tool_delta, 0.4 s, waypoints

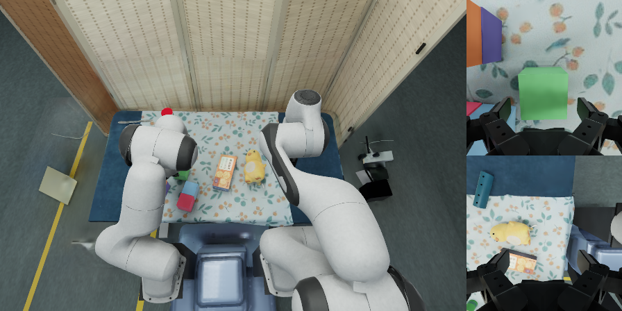R 211 835 431, 3 100 -1, 5 -1 -100, 85. L -281 1243 560, 0 100 1, 17 -1 99, 85. Camera 1340, 1 89 45, 100 -1 0

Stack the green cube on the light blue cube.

L499502559499500499499
